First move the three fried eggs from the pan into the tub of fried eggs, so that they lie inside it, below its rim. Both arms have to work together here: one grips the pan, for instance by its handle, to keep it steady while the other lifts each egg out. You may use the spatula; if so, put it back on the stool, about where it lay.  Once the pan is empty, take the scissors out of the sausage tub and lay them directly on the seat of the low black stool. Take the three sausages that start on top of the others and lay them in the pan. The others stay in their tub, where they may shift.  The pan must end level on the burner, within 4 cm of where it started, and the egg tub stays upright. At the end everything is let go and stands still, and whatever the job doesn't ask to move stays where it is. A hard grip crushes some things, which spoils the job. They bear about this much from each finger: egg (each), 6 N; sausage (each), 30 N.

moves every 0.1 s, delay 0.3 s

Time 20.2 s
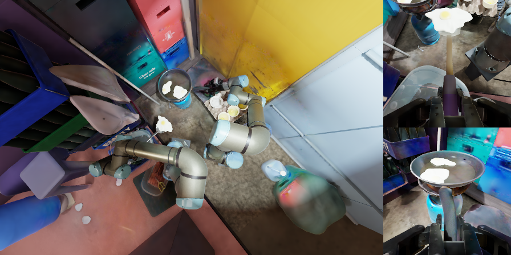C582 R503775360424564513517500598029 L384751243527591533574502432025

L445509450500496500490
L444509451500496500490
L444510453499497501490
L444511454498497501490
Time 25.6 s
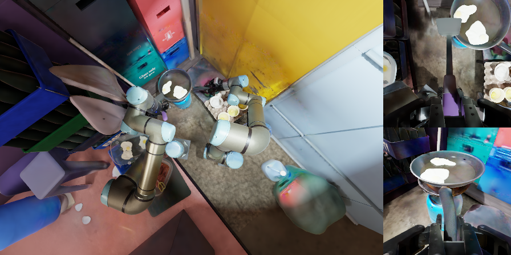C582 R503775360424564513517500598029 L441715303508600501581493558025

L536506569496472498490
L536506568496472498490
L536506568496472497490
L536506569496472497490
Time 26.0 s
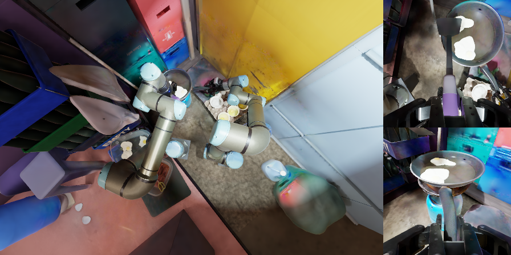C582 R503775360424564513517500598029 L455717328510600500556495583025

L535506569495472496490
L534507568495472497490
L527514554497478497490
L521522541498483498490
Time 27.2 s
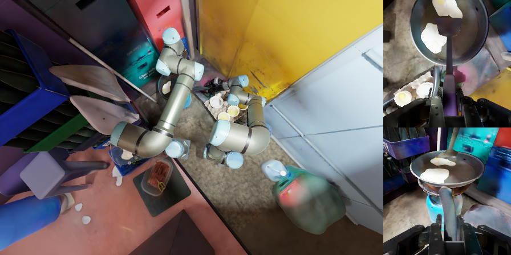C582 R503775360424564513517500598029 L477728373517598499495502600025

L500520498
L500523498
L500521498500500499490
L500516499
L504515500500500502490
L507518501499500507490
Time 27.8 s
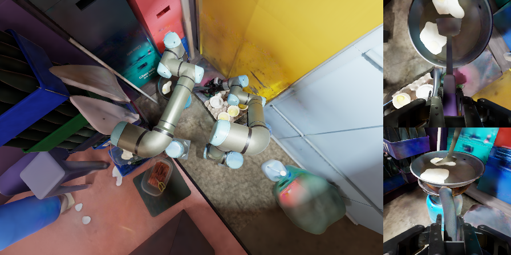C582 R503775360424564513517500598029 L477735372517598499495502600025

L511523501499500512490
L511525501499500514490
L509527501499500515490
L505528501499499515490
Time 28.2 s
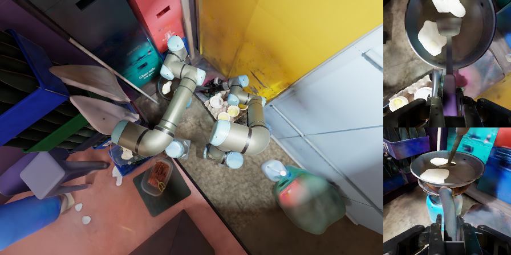C582 R503775360424564513517500598029 L479741372513599499495502600025

L497526502499498513490
L492524503499498511490
L487521503499498509490
L487520502499499509490
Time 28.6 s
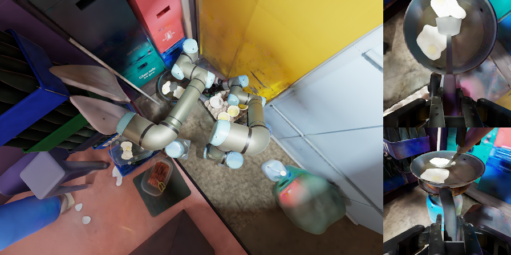C582 R503775360424564513517500598029 L481750373495600498494502600025

L488519501499499510490
L492520501499499511490
L496520500499499512490
L498519499498500513490
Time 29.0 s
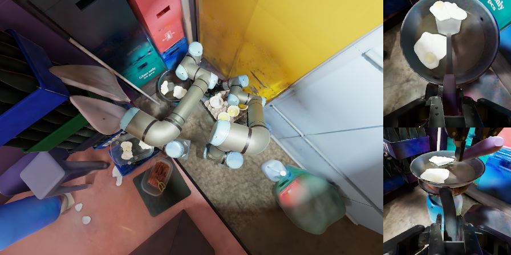C582 R503775360424564513517500598029 L477758374483598497492502600025

L505508500498500512490
L511497501499500510490
L516483502500500507490
L516476501500500505490
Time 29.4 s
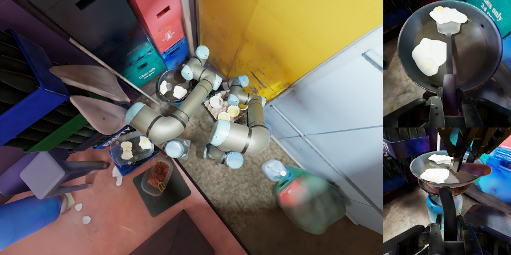C582 R503775360424564513517500598029 L476764374468595495491503600025

L513477502
L510483501
L504493500
L503497500
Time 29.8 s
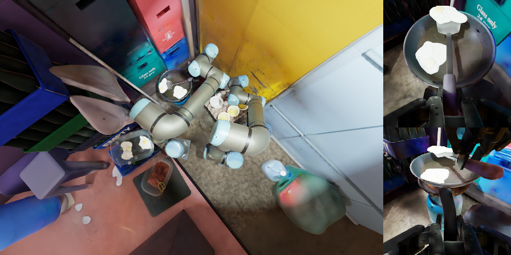C582 R503775360424564513517500598029 L481759374460591494490502600025

hold
hold
L501498496500502502490
L502495492499504504490
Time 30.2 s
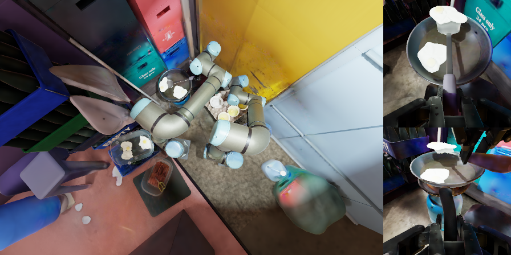C582 R503775360424564513517500598029 L483756375460591494490502600025

L499489481500511507490
L495485473500516508490
L481485467501526505490
L469489466500532502490
L460491466500537499490
L459492465500538500490
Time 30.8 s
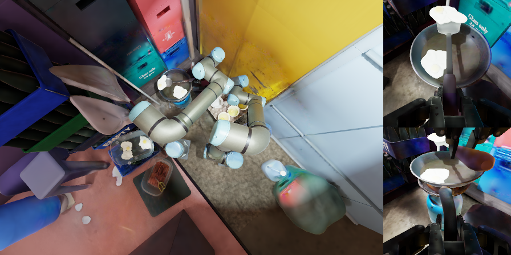C582 R503775360424564513517500598029 L482752367452588500505502600025

L459492465500538500490
L460493464500538500490
L462493464500538500490
L464494464500538500490
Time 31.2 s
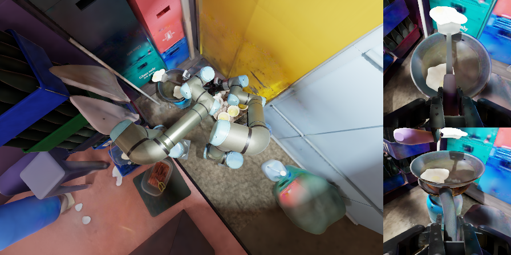C582 R503775360424564513517500598029 L468749355457588521548503588025

L466494463500538500490
L468495462500537499490
L468496458500537499490
L469498455500537499490
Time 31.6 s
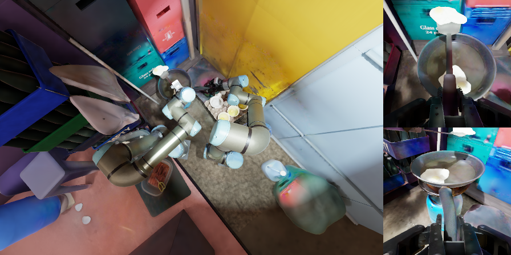C582 R503775360424564513517500598029 L455747342471588539583503555025

L468500449500537500490
L468502444500536500490
L470504439500532500490
L472505437500529500490
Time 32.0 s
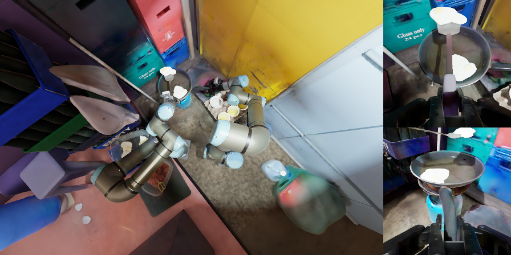C582 R503775360424564513517500598029 L443745326493588547599502511025

L476504438501524500490
L478503439501521500490
L480501445501516500490
L478500449501514500490
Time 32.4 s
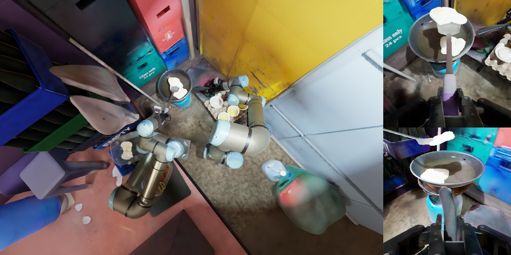C582 R503775360424564513517500598029 L433747304512588546596502471025

L473500456500511501490
L468501458500510501490
L459503459500507501490
L454504458500506500490
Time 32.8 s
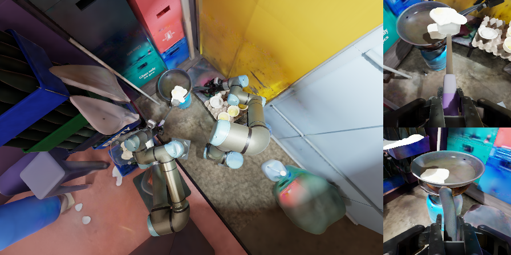C582 R503775360424564513517500598029 L425747284521588543588502452025

L450505456500505499490
L450505455501505498490
L449506453502503498490
L449507453501502498490
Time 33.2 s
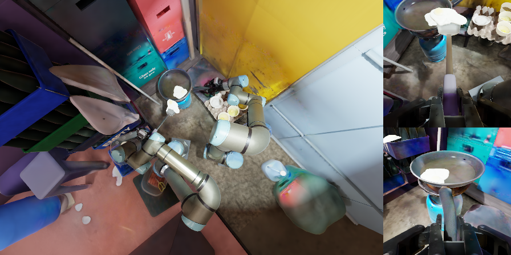C582 R503775360424564513517500598029 L410748269524588541583503444025

L449508452501502499490
L449508453
L450508452
L450508452
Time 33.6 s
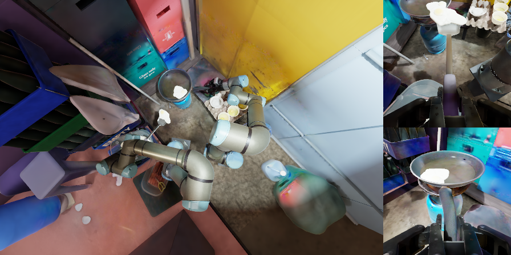C582 R503775360424564513517500598029 L392751252528587541580502441025

L450509452
L449510452
L449510452499500501490
L449510452
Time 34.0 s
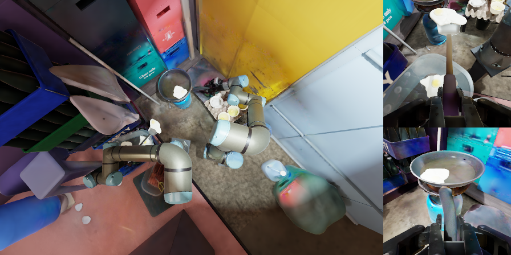C582 R503775360424564513517500598029 L374754234529586541580502440025

L450511453
L450511452499500501490
L453513455498500502490
L455514458497499502490
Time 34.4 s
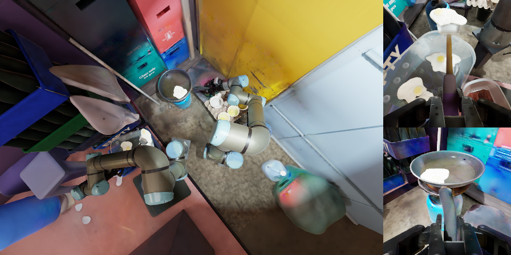C582 R503775360424564513517500598029 L355757217528587540580502440025

L472518476494499504490
L488519491492500506490
L504517505490500508490
L505511508490500508490
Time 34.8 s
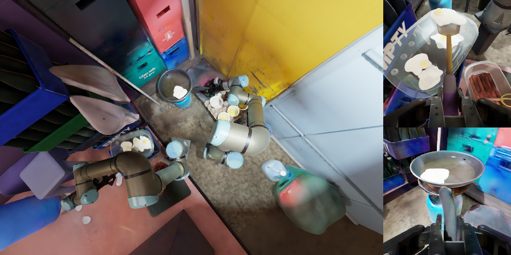C582 R503775360424564513517500598029 L338762201526589538580502440025

L508502511487500509490
L509495512486500510490
L511484514484500512490
L512479515485500512490
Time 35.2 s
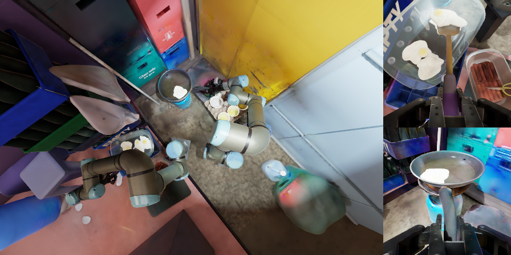C582 R503775360424564513517500598029 L338768202517595527580502440025

L513473518484500512490
L515471519484500512490
L515470520484500512490
L514472519484500512490
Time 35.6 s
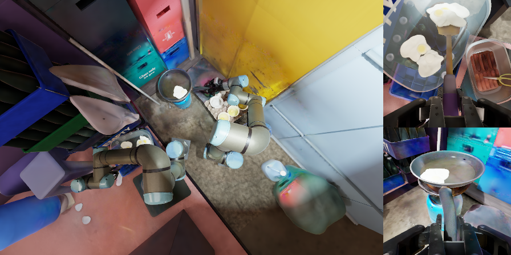C582 R503775360424564513517500598029 L342762207504600508580502439025

L505478508487500510490
L498483497491500508490
L492486488494500505490
L491485488495500504490
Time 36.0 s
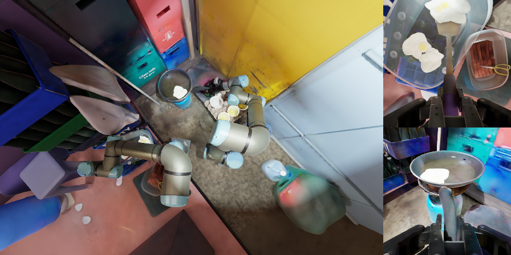C582 R503775360424564513517500598029 L347752214489599488579501439025

L489479486497500502490
L488475484500500500490
L490478486
L493484490502500498490
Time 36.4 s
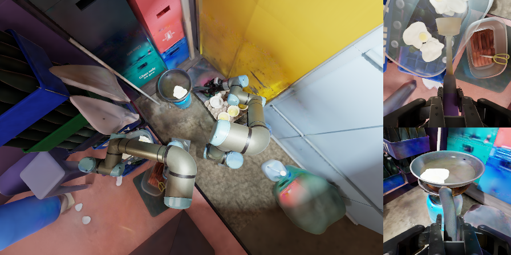C582 R503775360424564513517500598029 L344746210483596479579501439025

L497492496
L498496498
hold
hold
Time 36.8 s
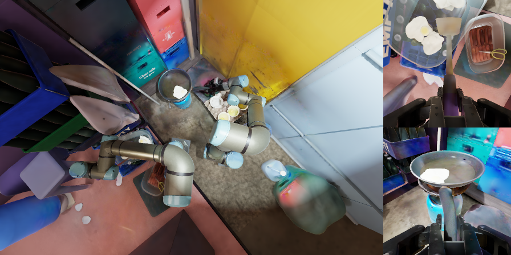C582 R503775360424564513517500598029 L341739206484597481579501439025

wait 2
L500494500
L500489500
L504474502
L507463504500499500490
L527461516502494500490
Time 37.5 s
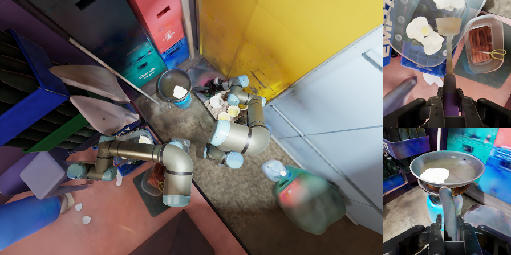C582 R503775360424564513517500598029 L341738206484597481579501439025

L545469526503490500490
L561478536504487499490
L563483537504487498490
L564486538505486498490
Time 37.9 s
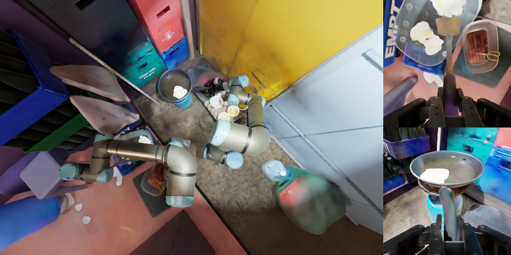C582 R503775360424564513517500598029 L346726209485597481582501443025

L564487538505486499490
L563487540506485498490
L563488542506485498490
L561489545507484497490
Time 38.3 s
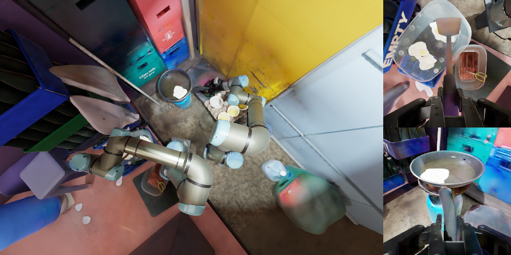C582 R503775360424564513517500598029 L369720223490598485590503457025

L559490547507484497490
L556491548507482496490
L554491548506481495490
L551492549504480494490
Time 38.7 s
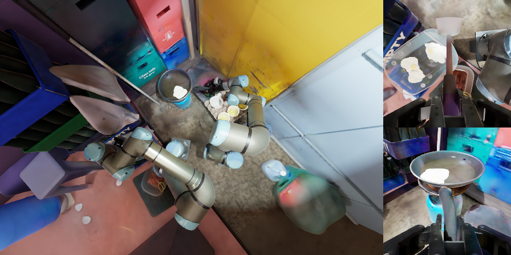C582 R503775360424564513517500598029 L391715238495599491597503476025

L549493550503479493490
L547495553502477493490
L547496554501476493490
L546497558499475494490
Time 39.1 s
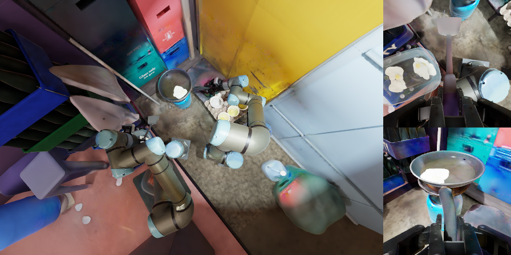C582 R503775360424564513517500598029 L411712256503600498600497500025

L546499559498474494490
L545501561497474495490
L545502560497474495490
L545503561496474496490
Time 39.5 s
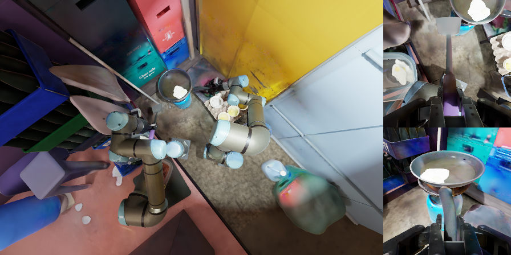C582 R503775360424564513517500598029 L427711277511599501595489530025

L546502561496473496490
L545502561496473497490
L544502561496473497490
L542502562495474497490
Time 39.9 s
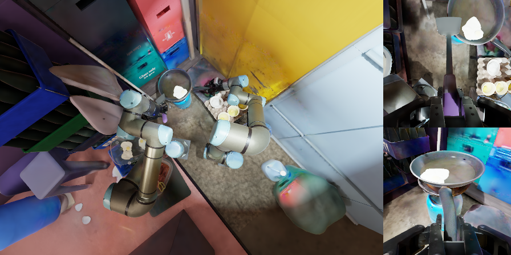C582 R503775360424564513517500598029 L443711299517599502579486560025

L542502563495473496490
L541503564495473496490
L541504564495473496490
L540503564495473496490
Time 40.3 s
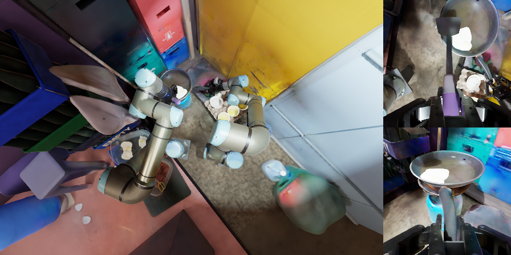C582 R503775360424564513517500598029 L459712322520598503554487583025

L540503564495473495490
L540503564495473495490
L540504564494473495490
L540504563494473495490
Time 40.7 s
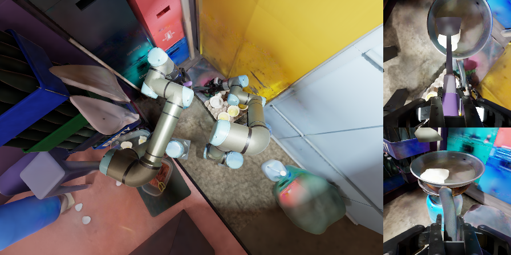C582 R503775360424564513517500598029 L474713345524597504522491597025

L539505563494474495490
L531513550496480495490
L523521538497485497490
L511523517499492498490
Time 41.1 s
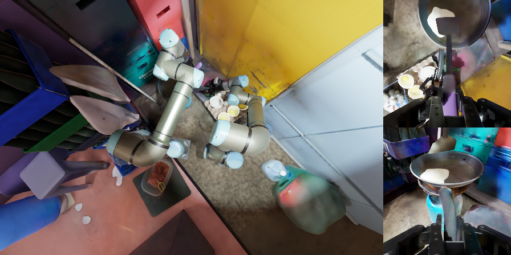C582 R503775360424564513517500598029 L488714369528596506487497599025

L505519507499496500490
L500510499
L500504499
hold
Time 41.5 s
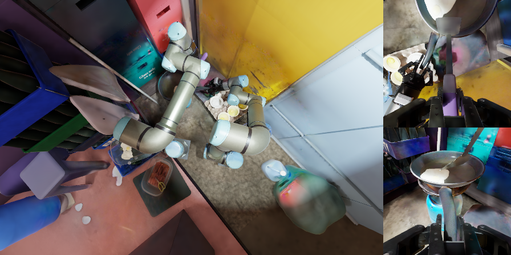C582 R503775360424564513517500598029 L495721381531595508470501595025

hold
hold
hold
L499503506500497500490
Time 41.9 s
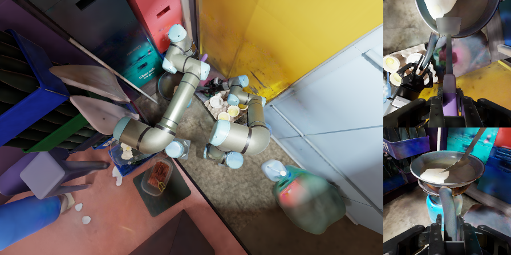C582 R503775360424564513517500598029 L495723381530595508470501595025

L498505511500494500490
L495513525499485502490
L492517533499480503490
L492522529499481502490
L493521517500488500490
L497519506500495499490
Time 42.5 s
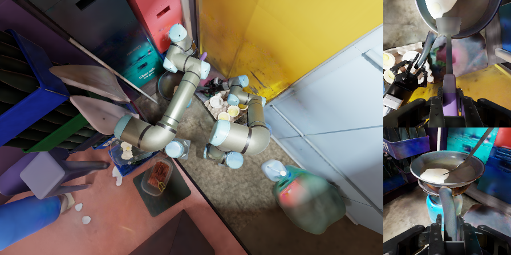C582 R503775360424564513517500598029 L494725386528595511459501591025

L499516502
L503517494498502504490
L506520489495504508490
L508521482494506511490
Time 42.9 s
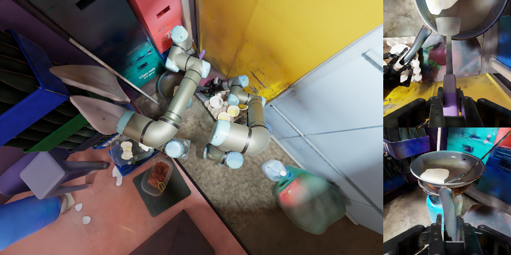C582 R503775360424564513517500598029 L492732392526595515447501585025

L508519480494507510490
L506516474495510508490
L504513470496513507490
L501510466498515506490
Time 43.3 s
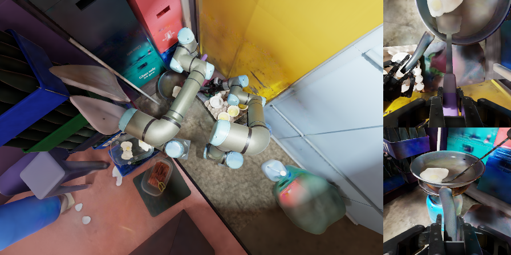C582 R503775360424564513517500598029 L494739388517598508451501587025

L500507465499516505490
L496504466499516502490
L493502466499517501490
L489502469499516501490
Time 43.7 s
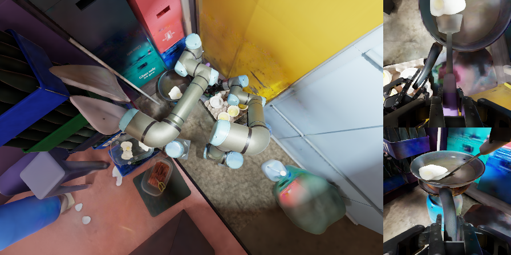C582 R503775360424564513517500598029 L496744377509600502465501594025

L488503471500516502490
L497499498499504504490
L508494521499492506490
L506494551498479506490
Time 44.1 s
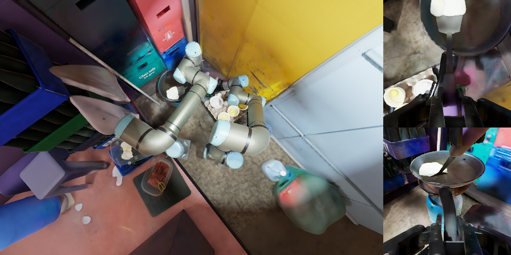C582 R503775360424564513517500598029 L493745366507600499485502599025

L495499561498476505490
L483501570498473504490
L480501568498473504490
L478501560499475503490
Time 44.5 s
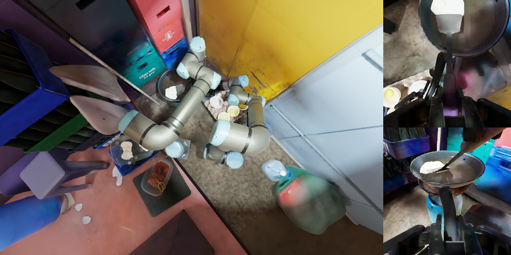C582 R503775360424564513517500598029 L494744374501600498474502597025

L478501552499478503490
L483501535499485502490
L488500524499490502490
L495500509499496501490
